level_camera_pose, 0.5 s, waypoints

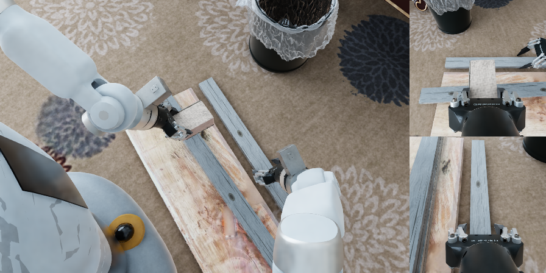R 171 1107 348, -24 87 44, 87 -1 49, 65. L -52 957 416, 43 87 25, 51 -1 -86, 59. Camera 1128, 0 93 37, 100 0 0
R543777337476587544587499549065 L487739354543587525551499414059

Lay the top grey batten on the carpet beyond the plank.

R542762335476587543587500549066 L487739354543587525551499414048
